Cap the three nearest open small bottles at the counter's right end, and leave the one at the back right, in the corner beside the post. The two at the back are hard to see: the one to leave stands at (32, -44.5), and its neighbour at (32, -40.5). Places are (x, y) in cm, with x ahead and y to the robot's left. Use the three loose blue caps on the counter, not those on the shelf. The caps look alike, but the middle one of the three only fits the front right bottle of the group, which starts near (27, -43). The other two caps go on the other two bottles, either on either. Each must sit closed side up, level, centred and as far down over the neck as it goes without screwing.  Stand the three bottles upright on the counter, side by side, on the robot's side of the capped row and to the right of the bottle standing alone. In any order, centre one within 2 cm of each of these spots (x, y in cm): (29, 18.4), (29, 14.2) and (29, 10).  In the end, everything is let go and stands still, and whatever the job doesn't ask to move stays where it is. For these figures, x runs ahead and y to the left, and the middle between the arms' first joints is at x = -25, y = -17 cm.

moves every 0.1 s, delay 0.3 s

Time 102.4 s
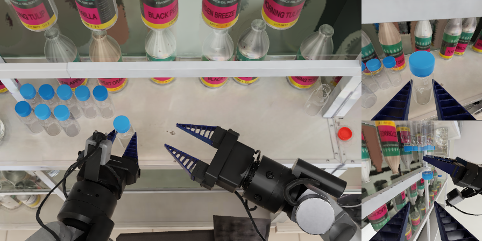C568 R497701323412502547453496412046e603711241 L470721334518530594598498481038e411700223

R501496501 L479520505499473499490
R501497501 L480521505499474499490e555525512
R501497501 L482519507499477500490e547517515
R501497502 L481519508498479500490
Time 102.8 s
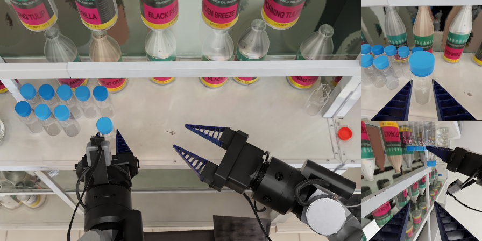C568 R499701323412502547453496412046e604711239 L459728336480530593598500521038e430715224

R501497502 L482514511499485500490
R501497502 L485513512500490500490
R501497502 L485510513500495501490
R501497502 L489509515e491493515
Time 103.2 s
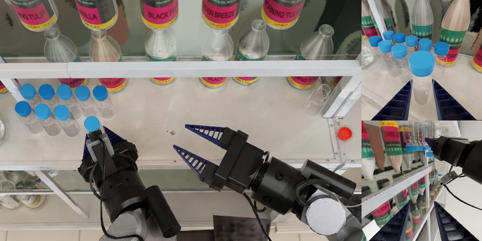C568 R499701323412502547453496412046e604711239 L452734339455531584588499548038e444720230

R501497502 L490507514e488492514
R501497502 L493505512
R501498501 L498506507
L498507503
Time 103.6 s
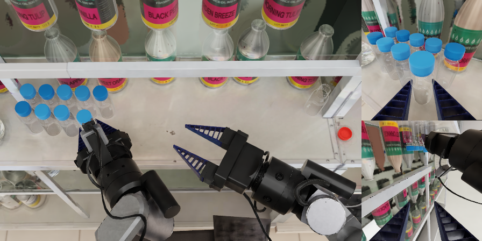C568 R499701323412502548452496412046e604711239 L447737345450531581585499552038e445719235

L499505501
L500502500
L500500500500500500514e494497504
L500499500500500500508e494496504
